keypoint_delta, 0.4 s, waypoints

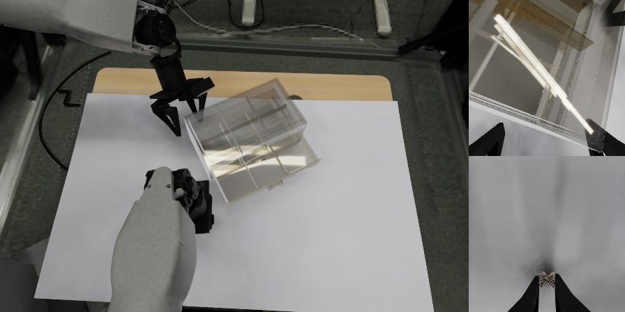R -78 706 165, 14 99 1, -4 -1 100, 14. L -117 674 374, 25 73 -63, -63 -37 -68, 71. Camera 726, -1 92 40, 100 2 0

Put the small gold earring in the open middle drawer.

R506420505495500512498500484 L500500500497499497503502504
